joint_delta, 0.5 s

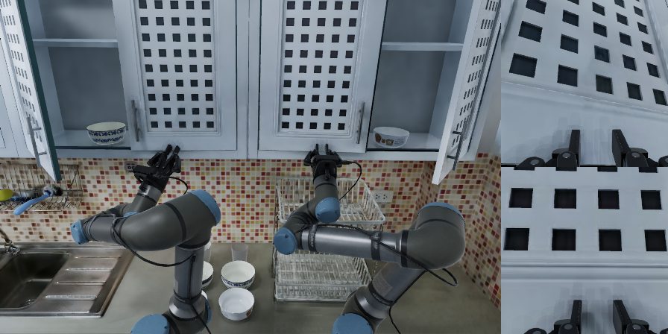R joints -29 -67 -124 55 32 -40, 435 -264 656, 91 -10 40, -11 -99 0, 31. L joints -42 -82 -119 87 40 -61, 436 287 650, 72 -33 61, -41 -91 0, 31. Camera -774 10 1057, 93 -1 -37, -1 -100 0

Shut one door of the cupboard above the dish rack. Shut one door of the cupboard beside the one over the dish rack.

R467485504479524540501 L489492504492505516499
